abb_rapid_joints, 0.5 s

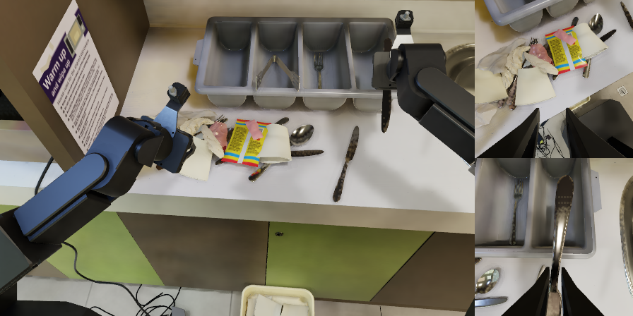R joints -126 24 107 -73 -111 -45 67, 603 -157 1066, 61 -1 -79, 1 -100 2, 12. L joints 141 -59 -104 110 116 24 -73, 404 240 1062, 54 -29 -79, -46 -89 1, 29. Camera -15 80 1650, 56 8 -83, 9 -100 -4
T_ROB_R: MoveAbsJ [-126.4,23.6,106.6,-72.7,-110.5,-45.1,66.6], vmax, fine, tool0;
T_ROB_R: g_MoveTo 12.2;
T_ROB_L: MoveAbsJ [141.0,-58.9,-104.4,109.6,116.4,24.4,-73.1], vmax, fine, tool0;
T_ROB_L: g_MoveTo 28.7;

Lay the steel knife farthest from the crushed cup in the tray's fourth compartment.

T_ROB_R: MoveAbsJ [-122.5,22.3,103.7,-64.1,-107.1,-39.5,65.7], vmax, fine, tool0;
T_ROB_R: g_MoveTo 0.0;
T_ROB_L: g_MoveTo 29.7;
